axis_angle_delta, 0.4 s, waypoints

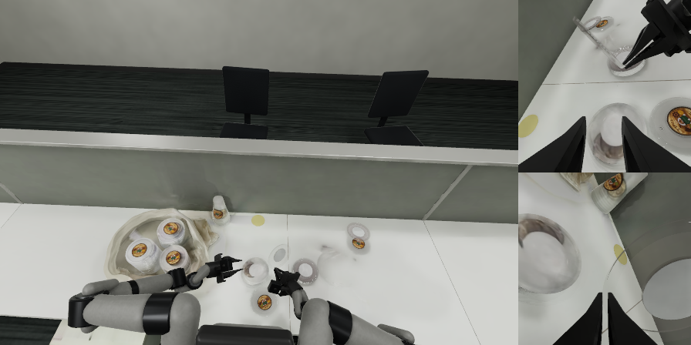R 352 -87 132, 76 58 -30, 56 -34 75, 4. L 333 65 202, 36 -86 -36, -91 -24 -34, 29. Camera -101 -22 1197, 69 3 -72, 6 -100 2

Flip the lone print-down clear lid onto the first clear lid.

right position: 2.7 6.6 1.6; rotation: 0.02 -0.84 -0.54 11.8; gripper: 0.0
left position: 3.5 0.9 2.3; rotation: -0.53 0.68 0.51 28.1; gripper: 2.9
